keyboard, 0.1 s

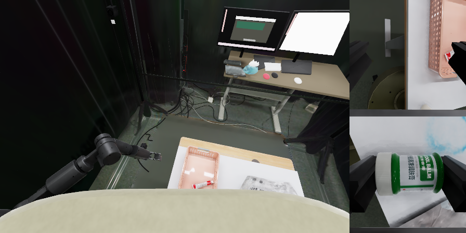R 223 972 65, -12 98 18, 53 -9 84, 55. L -119 766 367, 42 88 22, 90 -37 -23, 76. Base. Camera 988, 0 75 66, 100 1 0

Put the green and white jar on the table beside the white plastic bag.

R> z18
